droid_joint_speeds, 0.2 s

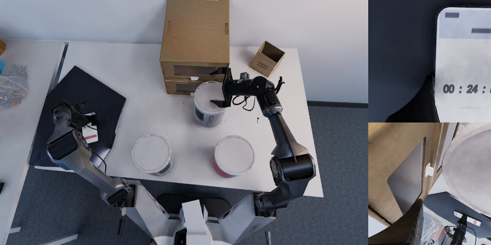R joints 11 98 -89 45 54 70, 418 -70 232, 36 64 -68, -85 -7 -52, 99. L joints 35 112 -74 -3 53 23, 303 528 23, 4 1 -100, 29 -96 0, 75. Camera -1 4 958, 34 5 -94, 5 -100 -3

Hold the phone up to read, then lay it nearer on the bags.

[0.00, -0.01, 0.02, 0.02, -0.02, 0.01, 0.00, 0.00, 0.00, 0.00, 0.00, 0.01, 0.01, 0.36]
